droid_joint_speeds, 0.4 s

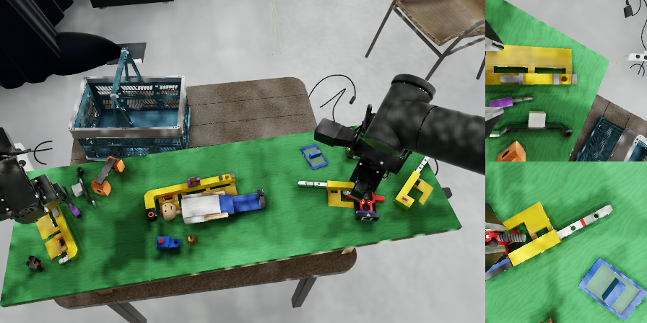R joints -86 -36 109 -73 -66 66 26, 505 -290 187, 0 0 -100, 75 -66 0, 16. L joints -51 48 -48 -69 122 49 66, 562 380 220, 31 14 -94, 42 -91 0, 58. Camera 143 37 937, 54 -9 -84, -17 -99 0

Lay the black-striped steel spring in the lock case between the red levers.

[0.02, 0.01, -0.01, 0.02, 0.00, 0.00, 0.00, 0.84, 0.00, 0.00, 0.00, 0.00, 0.00, 0.00, 0.00, 0.45]
